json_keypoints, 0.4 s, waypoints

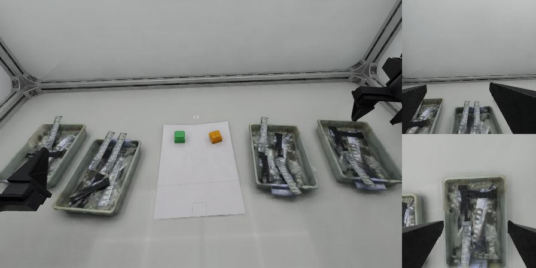R 375 -442 126, 18 -3 -98, -17 -99 0, 88. L 240 284 206, 100 -5 0, -5 -100 1, 88. Camera 35 -21 456, 69 0 -73, -3 -100 -3
{"right": {"points": [353.3, -438.3, 244.4, 383.8, -388.6, 126.4, 365.7, -495.1, 126.4]}, "left": {"points": [120.6, 290.8, 205.3, 237.5, 230.3, 206.2, 243.4, 338.2, 205.4]}}

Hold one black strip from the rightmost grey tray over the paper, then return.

{"right": {"points": [355.5, -439.4, 243.2, 384.8, -391.6, 125.0, 367.4, -494.2, 125.0]}, "left": {"points": [120.6, 290.8, 205.1, 237.5, 230.3, 206.3, 243.4, 338.2, 205.4]}}
